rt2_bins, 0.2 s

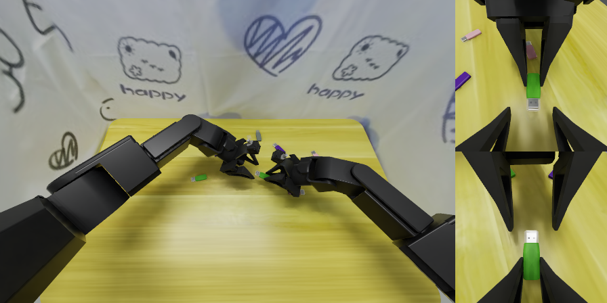R 436 -98 67, 22 67 -71, 95 -32 -1, 18. L 455 -49 74, -24 -74 -62, -95 31 0, 47. Base. Camera 218 24 593, 50 1 -87, 2 -100 0

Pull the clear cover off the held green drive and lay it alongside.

0 128 128 128 128 128 128 255 128 126 128 128 128 128 134 128 128 128
